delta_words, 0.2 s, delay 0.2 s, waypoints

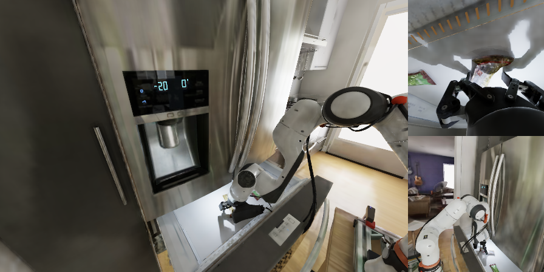R 128 696 540, -8 93 36, -96 3 -29, 84. Camera 514, -1 41 91, 100 3 0

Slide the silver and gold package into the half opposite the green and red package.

R left 60 near 40 tipnear 1 ccw 14 open 1
